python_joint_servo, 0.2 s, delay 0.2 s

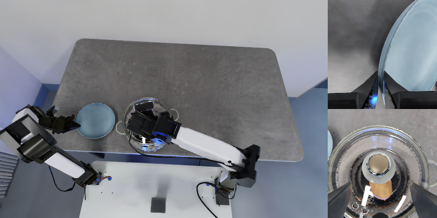R joints 71 99 100 -66 29 45, 221 46 246, 55 18 -81, 30 -95 0, 71. L joints 46 104 64 -62 32 29, 241 426 50, 22 -50 -84, 31 -78 54, 5. Camera -30 -11 902, 42 0 -91, 4 -100 2
right.servo_j([1.241, 1.722, 1.751, -1.146, 0.508, 0.792])
right.gripper.move(0.071)
left.servo_j([0.811, 1.820, 1.109, -1.075, 0.554, 0.508])
left.gripper.move(0.005)

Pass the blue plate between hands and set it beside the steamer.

right.gripper.move(0.072)
left.servo_j([0.809, 1.817, 1.097, -1.087, 0.535, 0.503])
left.gripper.move(0.000)
